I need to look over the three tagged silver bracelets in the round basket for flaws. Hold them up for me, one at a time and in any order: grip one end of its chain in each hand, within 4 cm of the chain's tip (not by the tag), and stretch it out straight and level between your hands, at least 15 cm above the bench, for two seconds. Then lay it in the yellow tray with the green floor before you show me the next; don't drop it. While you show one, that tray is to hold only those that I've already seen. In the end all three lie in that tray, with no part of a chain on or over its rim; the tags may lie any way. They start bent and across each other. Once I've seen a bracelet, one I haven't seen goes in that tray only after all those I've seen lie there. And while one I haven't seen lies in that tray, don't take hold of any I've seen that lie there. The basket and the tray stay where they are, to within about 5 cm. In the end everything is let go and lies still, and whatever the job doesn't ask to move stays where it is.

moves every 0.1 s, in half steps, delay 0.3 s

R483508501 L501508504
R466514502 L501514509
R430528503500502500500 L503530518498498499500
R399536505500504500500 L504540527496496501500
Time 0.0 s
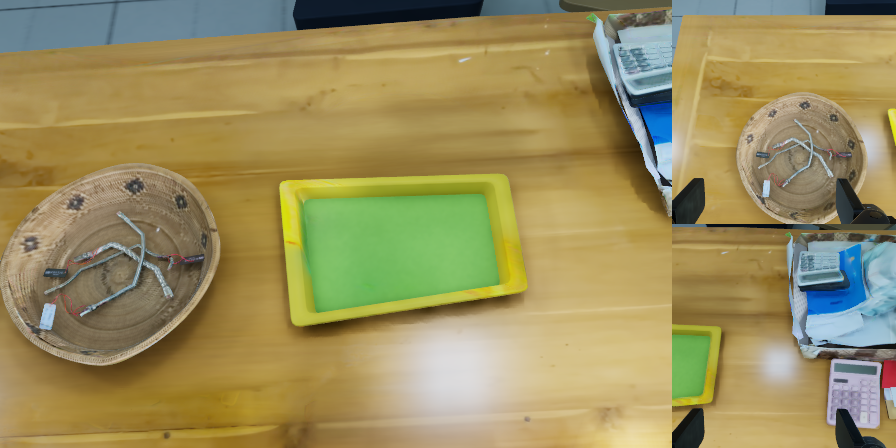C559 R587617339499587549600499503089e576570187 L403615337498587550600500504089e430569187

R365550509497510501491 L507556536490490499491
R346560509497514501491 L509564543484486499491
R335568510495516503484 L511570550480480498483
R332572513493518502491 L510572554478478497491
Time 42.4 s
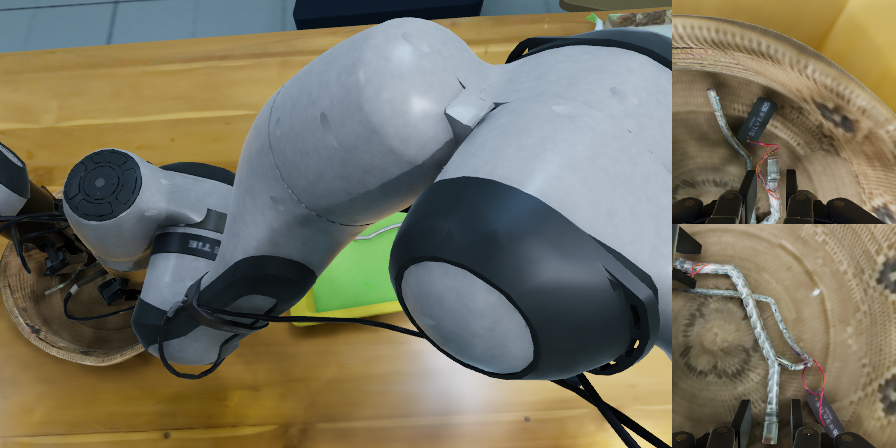C559 R429710353486597522584499554029e524578298 L401710367523597511457500590023e409555293

R498506493498500499492 L494510504500500500493
R498506493498500499492 L494508504500500500493
R498506493498500499492 L494510504500500500493
R498506493 L494510504
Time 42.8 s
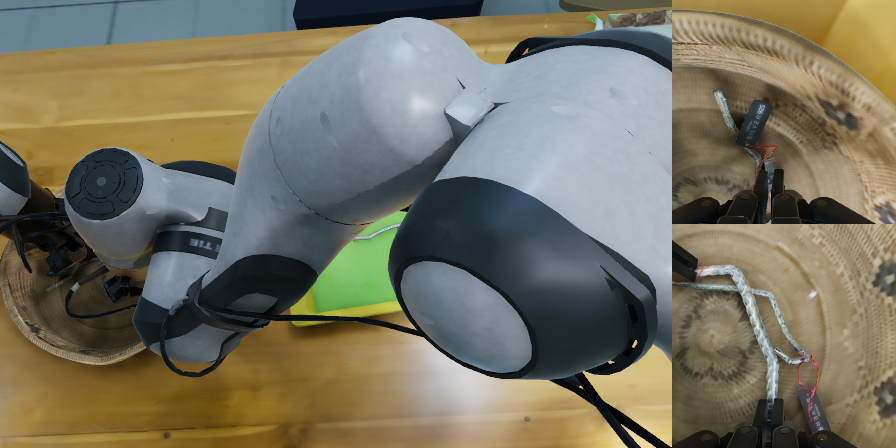C559 R429710354487597522584499554007e524579298 L401710367523597511457500590007e409555293

R498506493 L494510504
R498506493 L494510504
R498506493 L494510504
R498506493 L494510504
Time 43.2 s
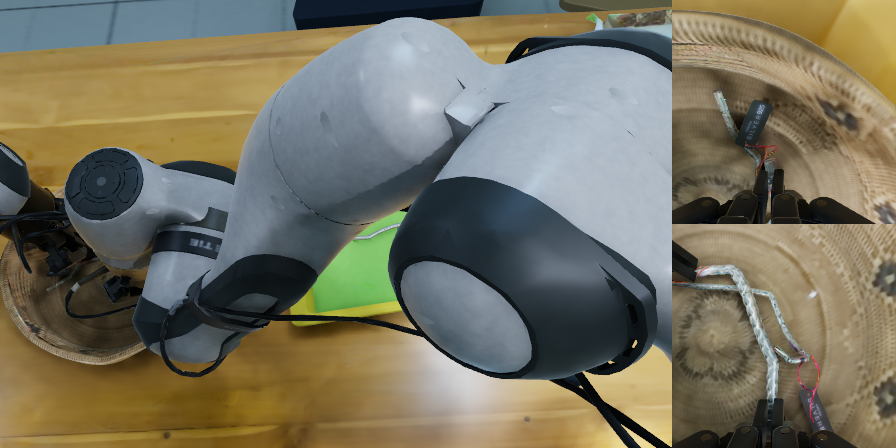C559 R429710354487597522584499554007e524578298 L401710367523597511457500590007e409554293

R498506493 L494510504
R498506493 L494510504
R498506493 L494510504
R498506493 L494510504
R498506493 L494510504
R498506493 L494510504
R498506493 L494510504
R498506493 L494510504
R498506493 L494510504
R498506493 L494510504
R498506493 L494510504
R498506493 L494510504
R498506493 L494510504
R498506493 L494510504
R498506493 L494510504
R498506493 L494510504
R498506493 L494510504
R498506493 L494510504
R498506493 L494510504
R498506493 L494510504
R498506493 L494510504
R498506493 L495510503
R498506493 L495510503
R498506493 L495510503
R498506493 L495510503
R498506493 L495510503
R500492494 L497496503
R502478492 L499482504
R506450494500500500493 L503454503
R511424493501500503493 L506428502501500496493
R523388493505494504493 L515392499502502494493
R537362491505490504493 L524362491501502490493
R567344488505476504493 L536344480501506490493
R590338487506464502493 L548336469499508491493
R620346486502456501493 L566344458497510495493
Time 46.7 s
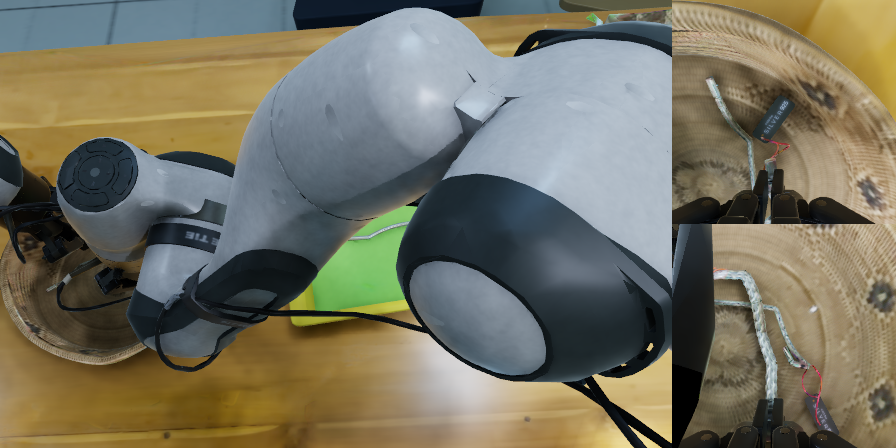C559 R428704355484596524584500555007e526575297 L402704369525596513459499591007e410552289

R638358482501454498493 L581356452495512496493
R657382477499452496493 L601378448494512500493
R668400474501450496493 L615396449494512500493
R677424473502450494493 L626420448495512503493
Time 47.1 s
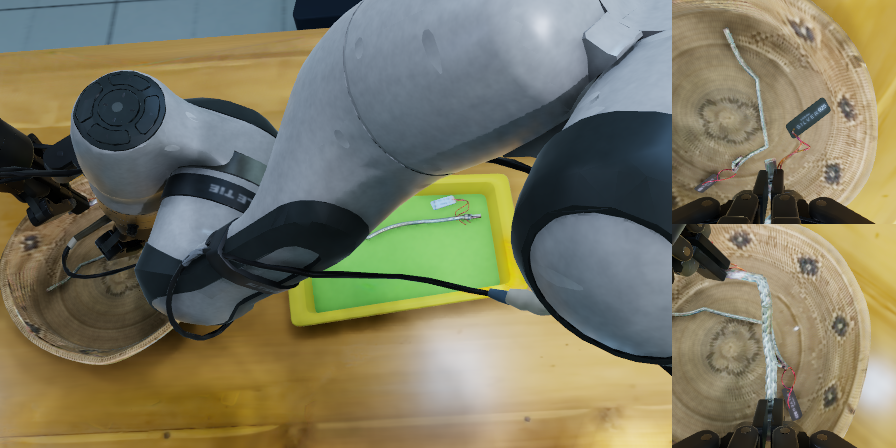C559 R435683357478594524575501566007e538563293 L408684371530594513464498593007e415545276

R683442473504450495493 L630438448495512503493
R687462474504450493493 L631456446494512504493
R689474475506450494493 L630468448494512504493
R689484473506450494493 L630476449495512503493
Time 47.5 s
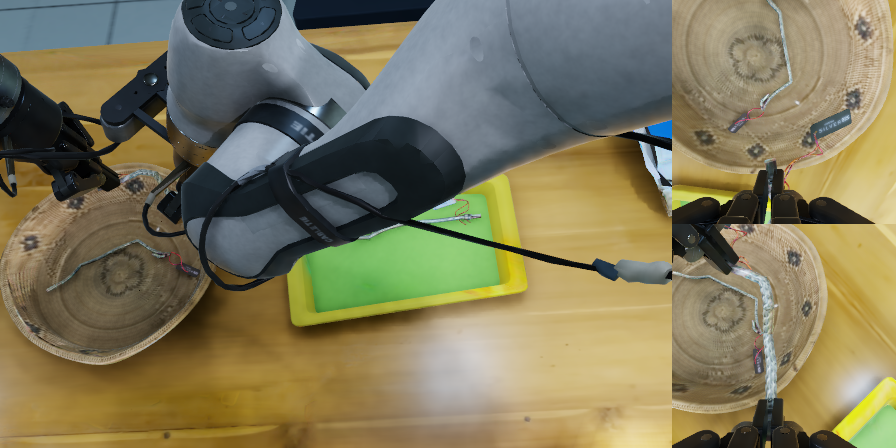C559 R454669359472594517559503581007e553551286 L425670368532594511472498596007e420542264

R688490472505448491493 L631480452495510503493
R684490471505448491493 L630482454495510503493
R679490474504450493493 L632482456497510503493
R678488477504450495493 L632482461497510501493
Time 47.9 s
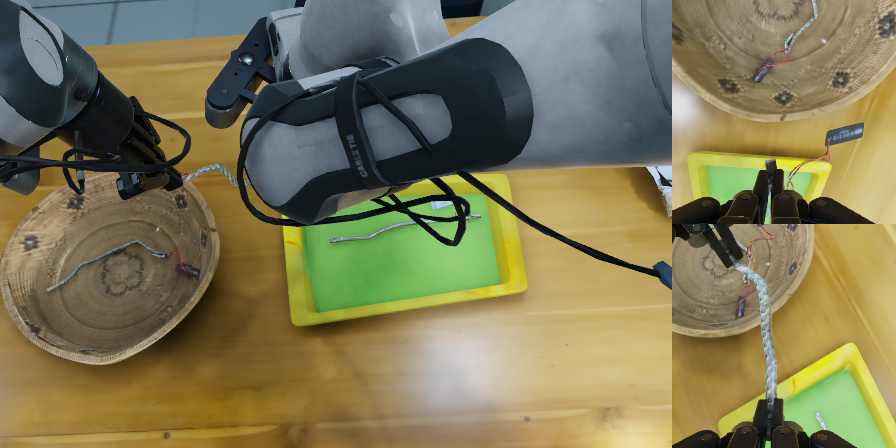C559 R478666360467594511540503592007e561545274 L445667364532594508481499598007e425541259

R679488484505450497493 L632482463497508501493
R666488486504456499493 L618484467497508501493
R650488490504462499493 L607488469497506503493
R622488487504472501493 L588492476495504503493
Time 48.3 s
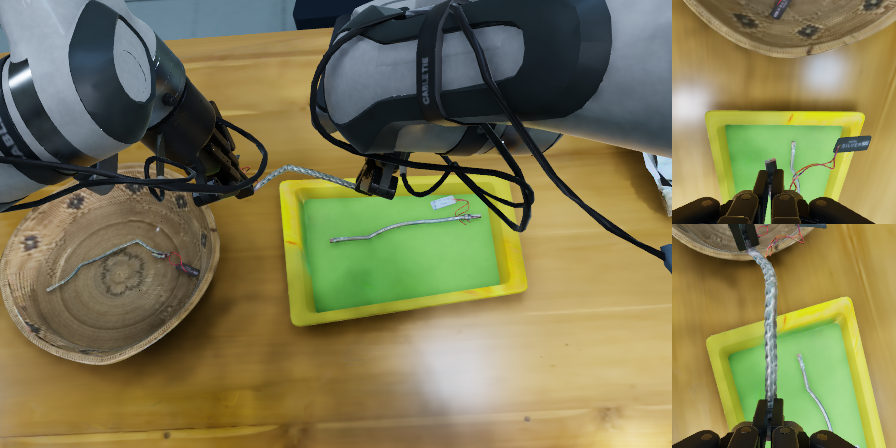C559 R501665359468595504516502599007e563542264 L466666360533594504490499599007e427541257

R598488481504478501493 L577494483
R576490474502484501493 L552496494
R560490471502488501493 L536496499
R541490469502490501493 L517498499497496503493
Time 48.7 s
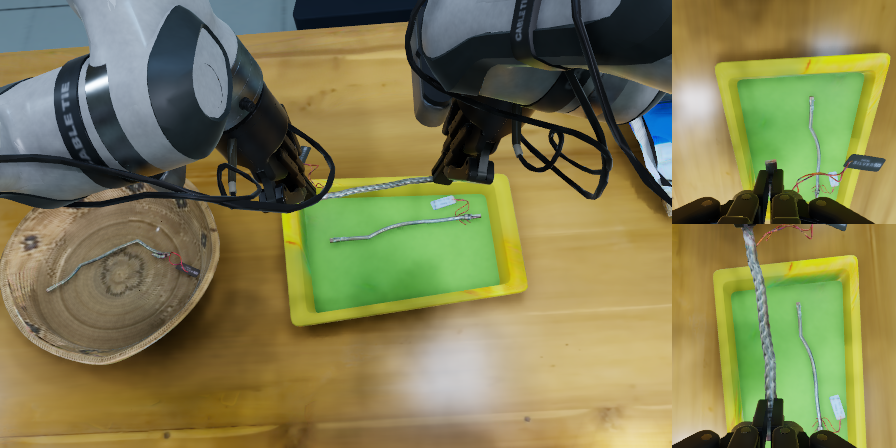C559 R521665361468595500501501600007e566541262 L484664356533594502496499600007e430541257

R530490472502492501493 L504498499499496504493
R522492471500492500493 L496498499498494506493
R519492473500494500493 L494496498498494506493
R519492473500494500493 L494496498498494506493
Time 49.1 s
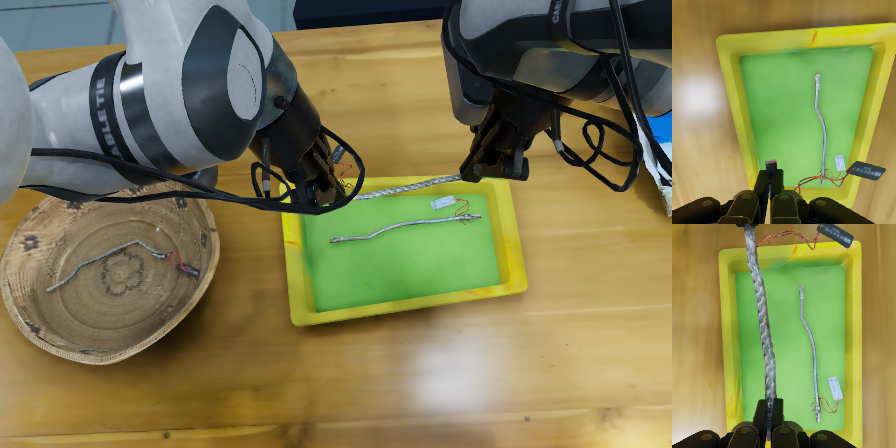C559 R528665361468595499497500600007e567541261 L491664355534594502497500600007e430541259

R519492475502494501493 L494496498498496506493
R518492478 L494496498
R513492485 L492496498
R509494492 L488500498
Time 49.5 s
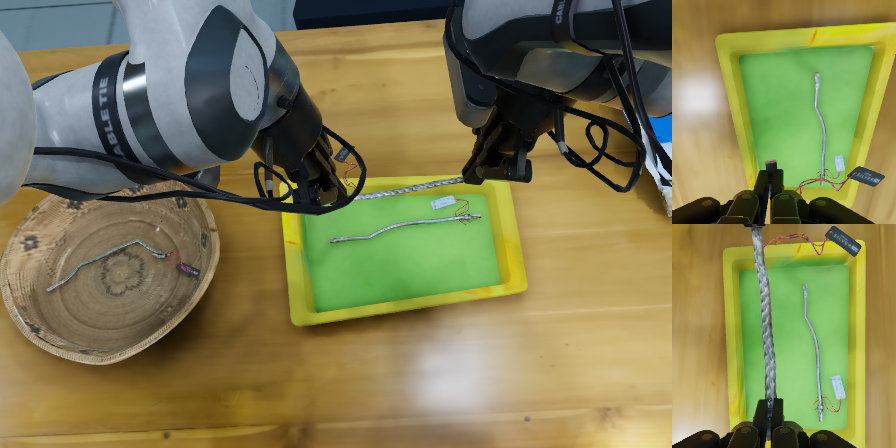C559 R528665360468595498496501600007e567541260 L491664356534594502496500600007e431541260

R505498497 L486500498
R504502501 L484502497
R503504503 L484502499
R503504503 L484502499
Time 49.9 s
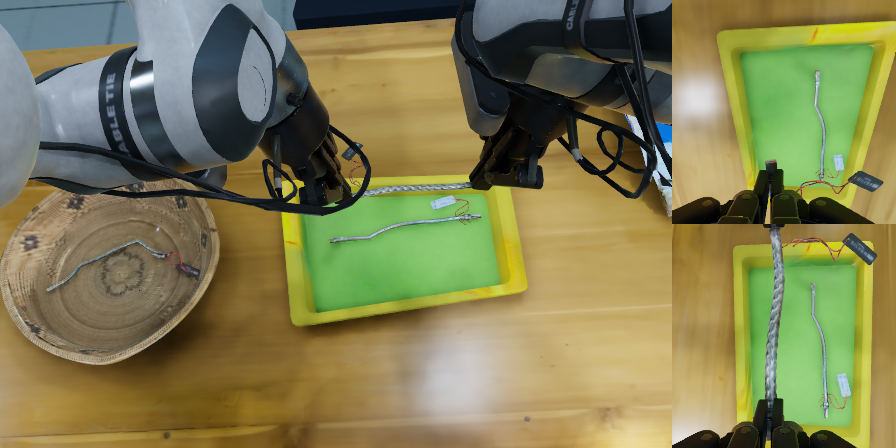C559 R530663357467595498494500600007e566541256 L492664356532595502495500600007e431541259

R503504505490500499493 L484502499508500501493
R503504505482502498493 L484502499516498501493
R504504508484502499493 L482502496516500501493
R503504516486502498493 L480502489512500502493
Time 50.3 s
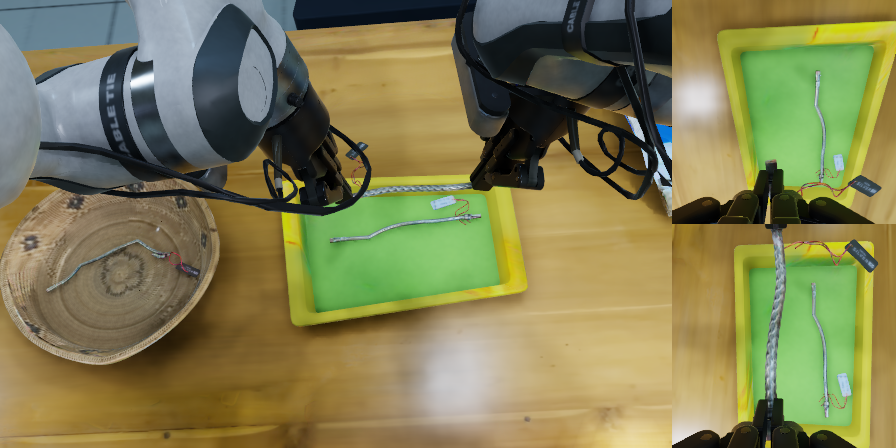C559 R530663357467595498494500600007e566541256 L492664356532595502495500600007e431541259

R503510518490502497493 L478498489508500501493
R501510515493502496493 L477496493506500500493
R501510515493504496493 L477496493
R501510515493504496493 L478498491
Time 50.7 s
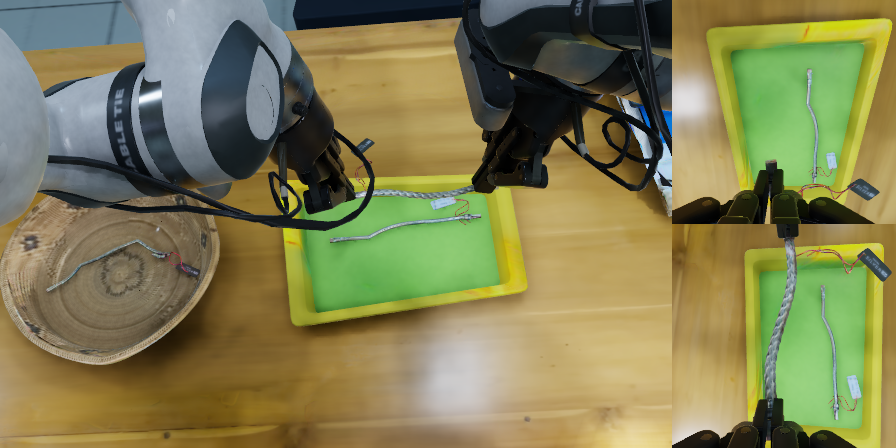C559 R530662356466594494493504600007e566541256 L493664356532595507494495600007e431541259

R501508515495504496493 L478498491
R502508513495502496493 L478498491
R503506511495502496493 L478498491
R503506511 L478498491
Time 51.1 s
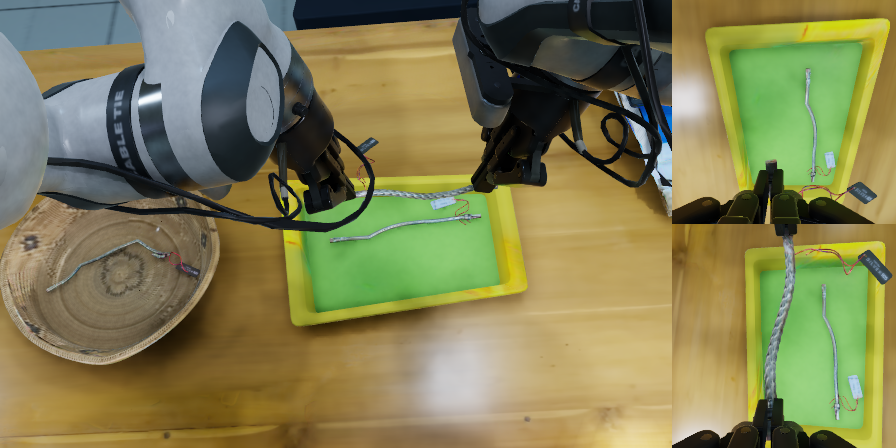C559 R530663356467594492493506600007e566541258 L493664356532594507494494600007e431541258

R503504509 L478500491
R506504508 L480500491
R506504508 L480502491
R506504508 L481500494
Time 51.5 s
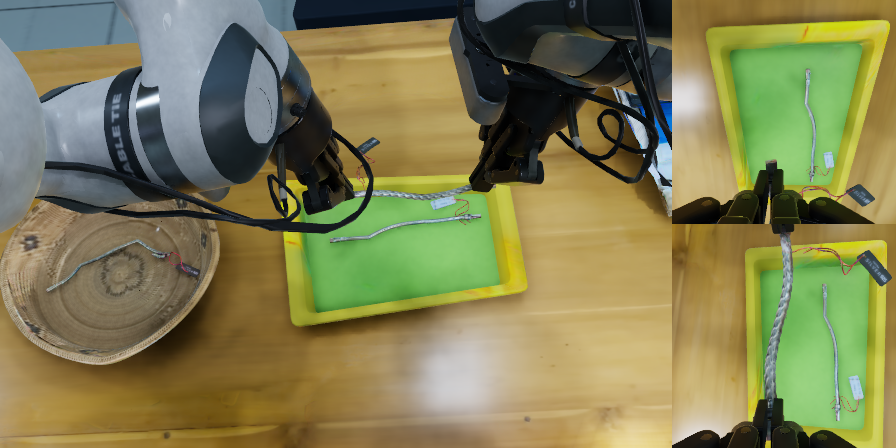C559 R529663357467594491493507600007e567541259 L493664356532594508493494600007e431541258

R506504508 L481500494
R506504508 L481500494
R506504508 L481500494
R506504508 L481500494
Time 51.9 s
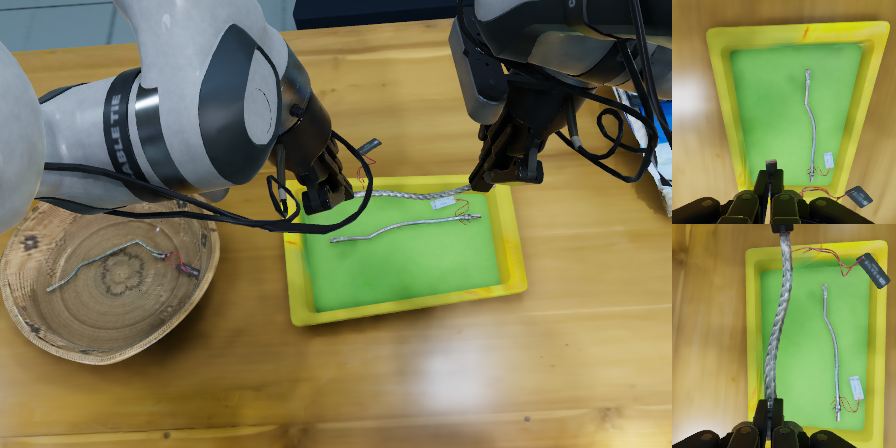C559 R529663357467594491493507599007e567541260 L492664356532594508493494600007e431541257

R506504508 L481500494
R506504508 L481500494
R506504508 L481500494
R506504508 L481500494
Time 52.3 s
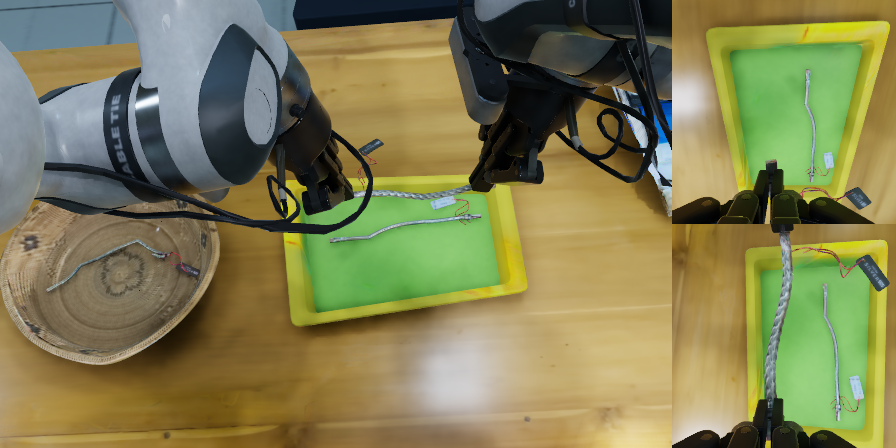C559 R529663357467594491493507599007e567541260 L492664356532594508493494600007e431541257

R506504508 L481500494
R506504508 L481500494
R506504508 L481500494
R506504508 L481500494
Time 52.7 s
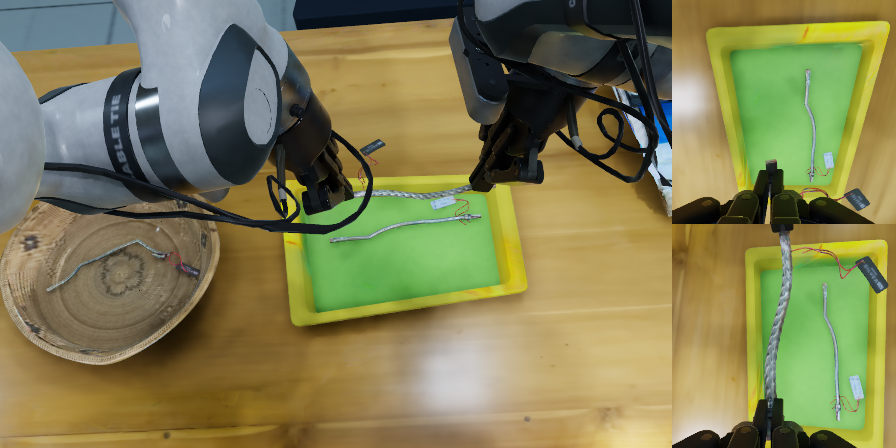C559 R529663357467594491493507599007e567541260 L492664356532594508493494600007e431541257

R504504508 L481500494
R504504508 L481500494
R504504508 L481500494
R504504508 L481500494
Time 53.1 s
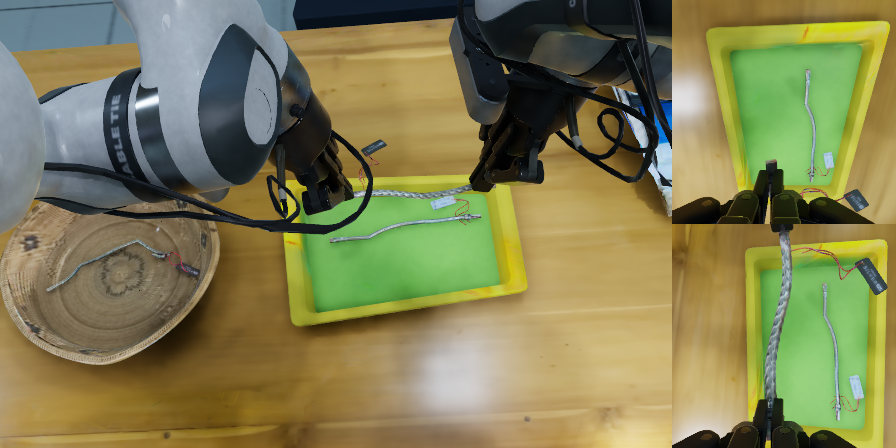C559 R530663357467594491493507599007e567541260 L492664356532594508493494600007e431541257

R504504508 L481500494
R504504508 L481500494
R504504508 L481500494
R504504508 L481500494
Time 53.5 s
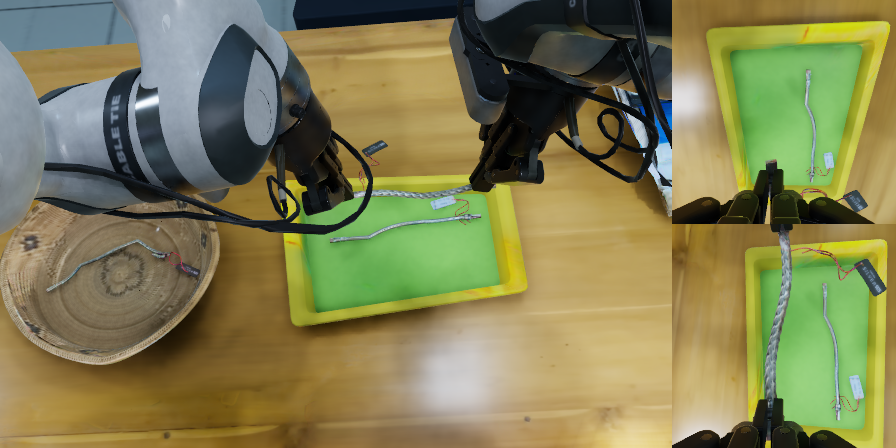C559 R530663357467594491493507599007e567541260 L492664356532594508493494600007e431541257

R504504508 L481500494
R504504508 L481500494
R504526508501502498493 L483522494
R503548509 L483544494502502501493
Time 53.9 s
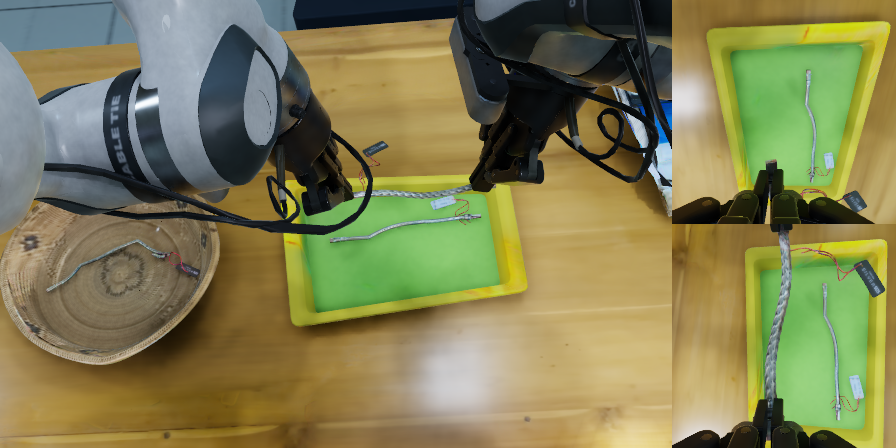C559 R530663357467594491493507599007e567541260 L492664356532594508493494600007e431541257

R501588511505500497493 L487584494497500501493
R501622511509498499493 L494618494494500500493
R497652510513496500493 L499650496489500501493
R494670506515494500493 L505670497488500498493
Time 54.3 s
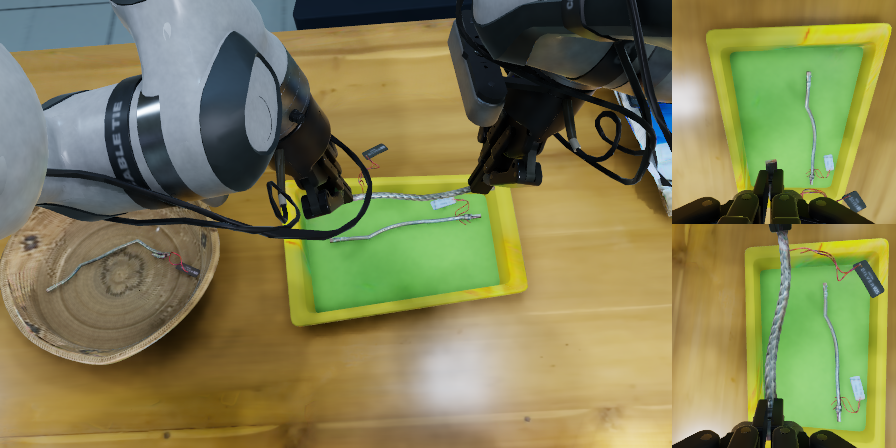C559 R529665357467594491493507599007e567541262 L492666356532594509492493599007e431542259

R490662505510496501493 L508664502490500499493
R490648505508496502493 L511652506492500498493
R491620510508498502493 L512624508495502496493
R492598512506500502493 L514600509
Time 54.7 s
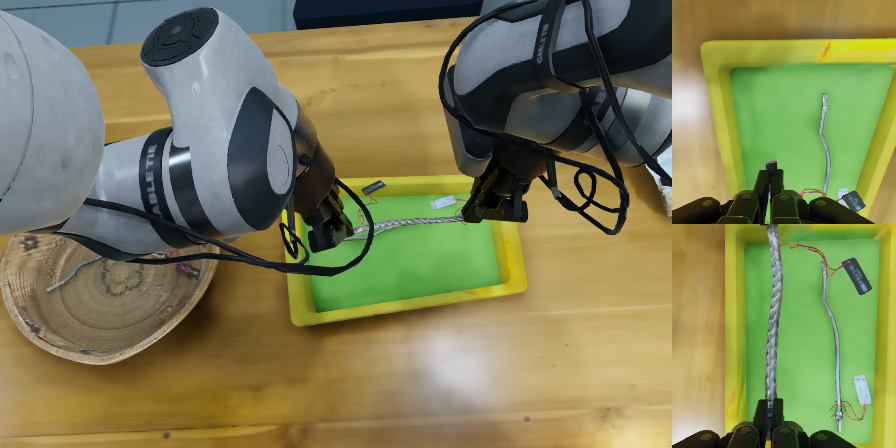C559 R529684358469595495492503600007e569544274 L492684354531595506490497599007e433545273

R491572514506500502493 L514572509
R489552515506500502493 L512554508
R489536515506500502493 L512536508
R489526515 L512524508
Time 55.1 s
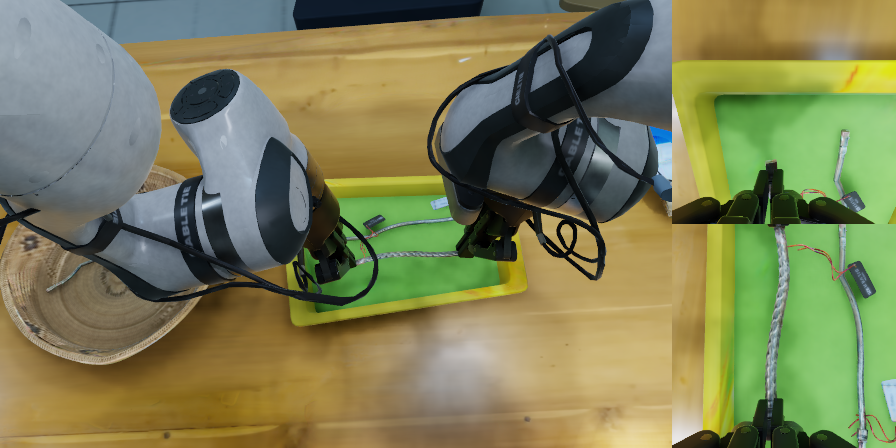C559 R529702356469595495491503600007e571550289 L492702354530595503490500599007e434552289

R489518513506498502517 L513518506499502496517
R488514511506498502517 L513514506499502496517
R489510509504498501516 L513514506499502496517
R489510507503500503506 L513510506499502496509
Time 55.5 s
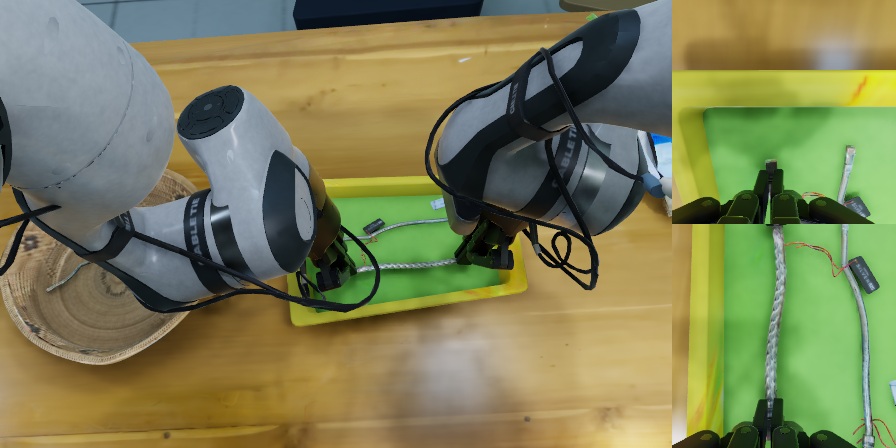C559 R529707357469595496491502600007e572552294 L492707355530595504490499599007e435555293

R487508506 L513508506
R487508506 L513504506
R487508506 L511502504
R488506505 L508500502
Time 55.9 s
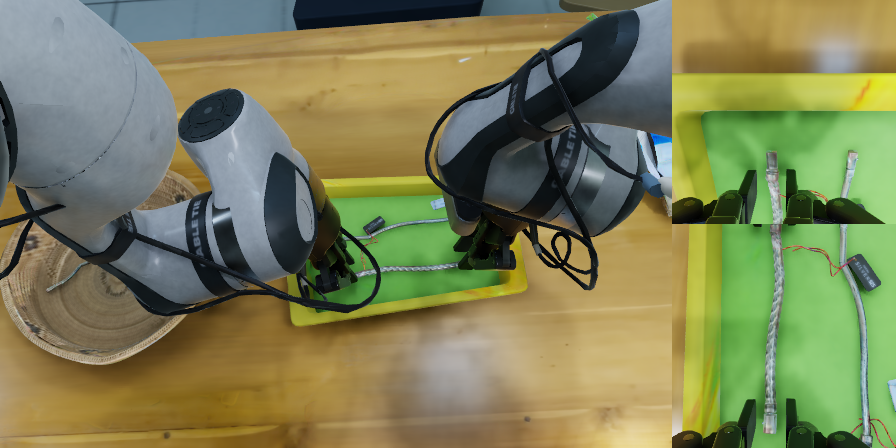C559 R530707358469595496491501600024e572553294 L492708355531595503490500599024e435556295

R489504503 L504500499
R491502501
R494500500
R498498499
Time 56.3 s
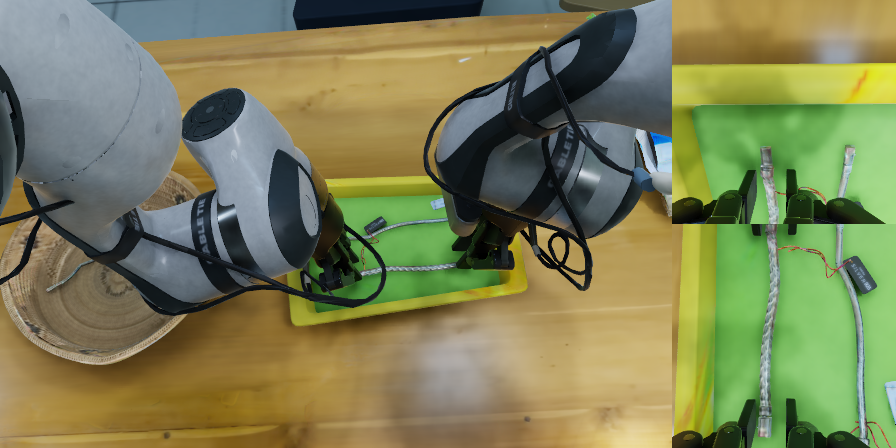C559 R529708358468595497491500600024e572554295 L493709356532595503491500600024e435557296

hold
R503498499
R503498499
R503498499
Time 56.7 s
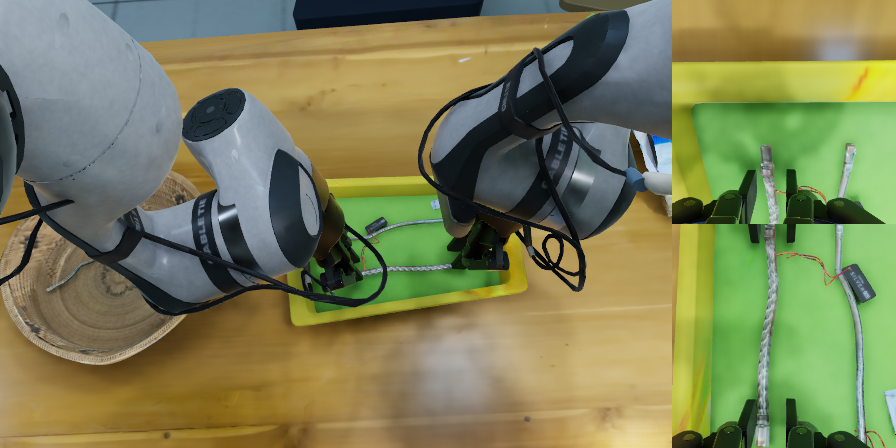C559 R528708359468595497491500600024e571554296 L493709355532595503491500600024e435557296

R503498499
R503498499
R503498499
R503498499
R503498499
R503498499
R503498499
R503498499
R503498499
R503498499
R503498499
R503498499
R503498499
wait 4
R501500496
hold
hold
R499482497 L496478499
R496466499 L494460500
R492434499 L484426499
R486410498 L472398495
R465382497497500510500 L433378493495490503500
R444364497496500518500 L396368492496480507500
R408372498497502537500 L353398488495474509500
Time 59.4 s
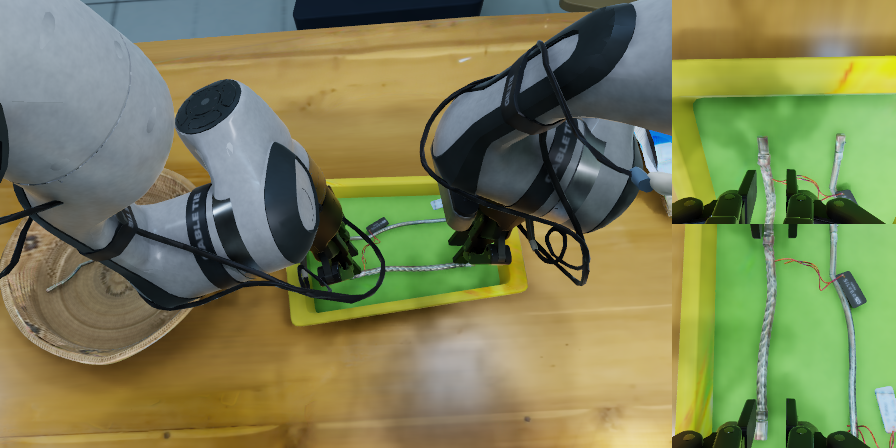C559 R528704359467595498491499600024e571552292 L493704356533594504492498600024e434554291

R383386504495500553500 L327430484494470511500
R360422511496498566500 L313470480492468512500
R348452520494496570500 L311496481492466512500
R340478526495496574506 L316510483490466511500
